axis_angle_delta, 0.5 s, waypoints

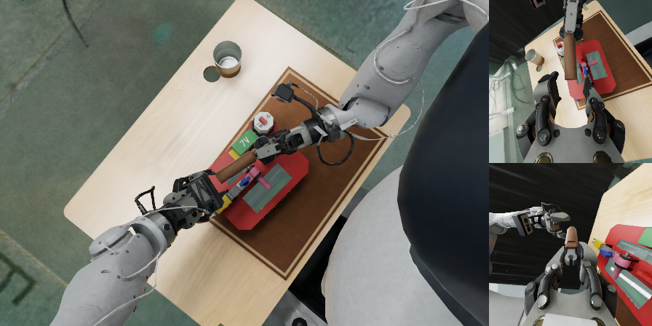R 305 -55 231, 52 86 -4, 25 -20 -95, 20. L 341 58 242, -12 -84 -53, -90 31 -30, 42. Camera 224 105 1109, 10 -14 -98, -80 -60 0

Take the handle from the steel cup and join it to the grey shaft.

right position: -0.1 0.0 0.0; rotation: 0.50 0.84 -0.21 0.1; gripper: 0.0
left position: -0.4 -3.0 -1.8; rotation: -0.51 -0.85 0.14 4.0
